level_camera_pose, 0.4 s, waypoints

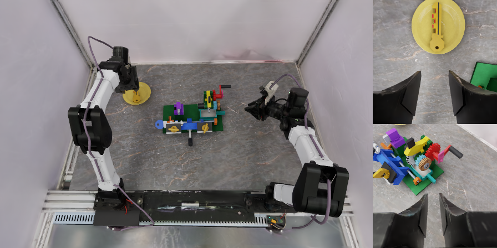R 229 776 502, -72 30 62, 66 1 75, 21. L -284 817 633, -9 86 50, 99 0 17, 48. Camera 962, -3 88 48, 100 3 0
R557694376428530562566501575021 L429704408491586550599500517048

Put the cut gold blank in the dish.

done
